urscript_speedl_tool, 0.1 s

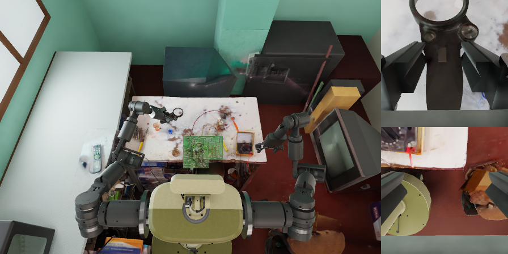R 453 1240 538, 0 100 0, 100 0 -1, 78. L -127 1305 814, 50 81 31, 55 -2 -83, 38. Camera 1375, 1 87 49, 100 -1 0

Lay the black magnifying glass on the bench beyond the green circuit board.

speedl(in_tool([0.000, 0.000, 0.000, 0.00, 0.00, 0.00]), a=5) # right
rq_move(0) # right
speedl(in_tool([-0.003, -0.051, 0.118, 0.40, 0.06, -0.48]), a=5) # left
rq_move(255) # left
